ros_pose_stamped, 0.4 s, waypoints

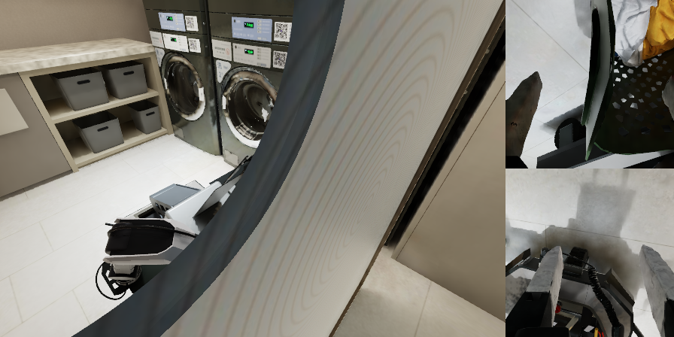R 270 -106 458, 23 22 -95, 14 -97 -19, 60. L -90 583 326, 10 -8 -99, 81 -57 12, 100. Camera 537 -355 1182, -56 59 -59, 72 69 0
right_pose: {position: {x: 0.2696, y: -0.1056, z: 0.4576}, orientation: {x: -0.985, y: -0.059, z: -0.125, w: 0.104}}
right_gripper: {position: 0.0597}
left_pose: {position: {x: -0.0902, y: 0.5828, z: 0.3263}, orientation: {x: 0.885, y: 0.461, z: 0.025, w: 0.057}}
left_gripper: {position: 0.1005}

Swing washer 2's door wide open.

right_pose: {position: {x: 0.2694, y: -0.1056, z: 0.4576}, orientation: {x: -0.985, y: -0.060, z: -0.125, w: 0.104}}
right_gripper: {position: 0.0601}
left_pose: {position: {x: -0.1111, y: 0.5954, z: 0.4001}, orientation: {x: 0.871, y: 0.485, z: 0.077, w: -0.014}}
left_gripper: {position: 0.1002}
